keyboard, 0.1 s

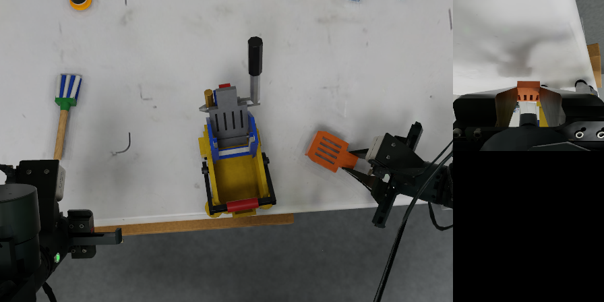R 208 717 154, -73 58 36, -44 0 -90, 27. L -212 609 53, -1 91 42, -100 0 -2, 26. Camera 759, 0 97 24, 100 0 0

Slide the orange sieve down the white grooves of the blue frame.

R> a1 r14 w3 q1 l1 x27
